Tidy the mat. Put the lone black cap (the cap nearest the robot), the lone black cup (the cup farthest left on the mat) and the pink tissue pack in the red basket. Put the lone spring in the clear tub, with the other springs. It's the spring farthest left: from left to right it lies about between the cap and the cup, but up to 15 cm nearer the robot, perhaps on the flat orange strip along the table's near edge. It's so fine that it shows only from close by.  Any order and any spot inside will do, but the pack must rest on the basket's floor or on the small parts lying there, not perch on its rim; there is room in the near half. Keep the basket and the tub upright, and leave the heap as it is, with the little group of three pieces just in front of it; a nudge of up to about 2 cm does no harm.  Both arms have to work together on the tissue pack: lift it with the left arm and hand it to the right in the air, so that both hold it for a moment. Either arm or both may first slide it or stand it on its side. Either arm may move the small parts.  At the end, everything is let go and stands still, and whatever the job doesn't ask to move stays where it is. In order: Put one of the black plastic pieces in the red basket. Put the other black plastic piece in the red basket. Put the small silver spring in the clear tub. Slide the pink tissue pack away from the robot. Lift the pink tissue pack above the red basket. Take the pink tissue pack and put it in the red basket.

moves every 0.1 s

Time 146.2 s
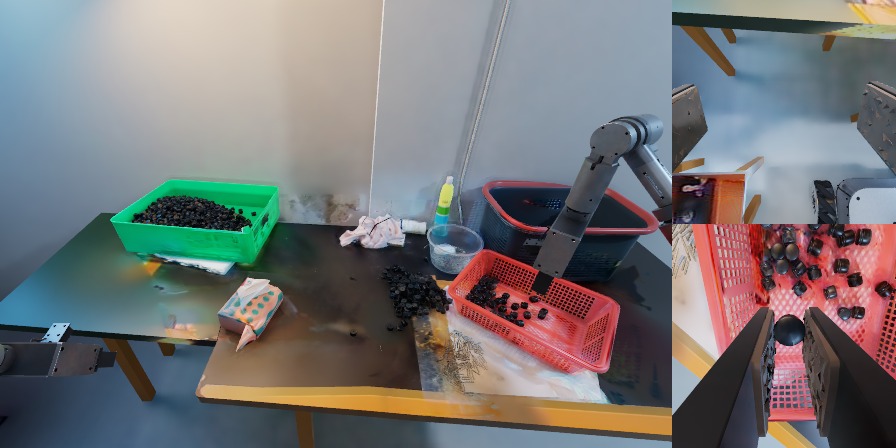C535 R602620364500600500568500574013e647596306 L385638334497583555600502502078e383630220 E500534

R505498500
hold
hold
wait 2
R499517502e504504493
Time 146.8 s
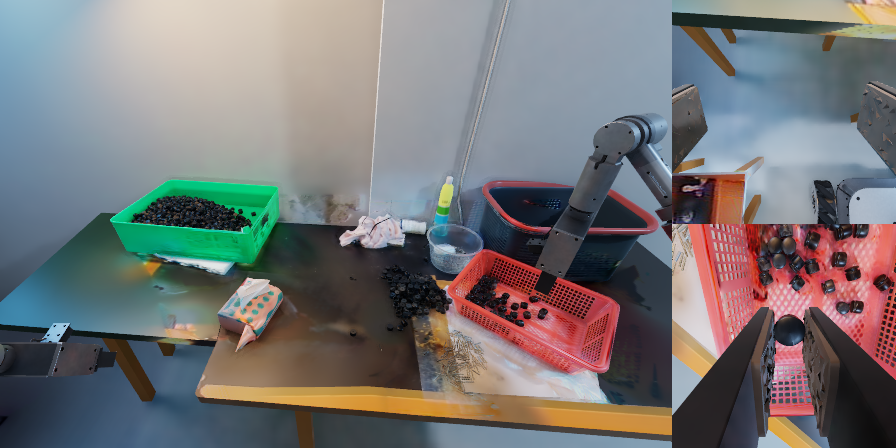C535 R603621364501600500568499573013e648596304 L385638334497583555600502502078e383630220 E500534

R498557504e510512479
R500585500e515517468
R502570495e512513473
R502530496e505505488
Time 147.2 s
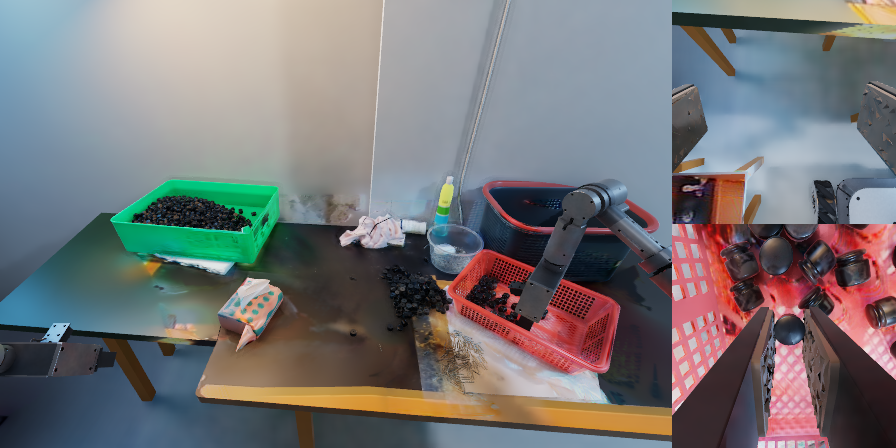C535 R602649363501600499569500573013e653601295 L385638334497583555600502502078e383630220 E500534

R500505499
hold
hold
hold
R500500500500499500521
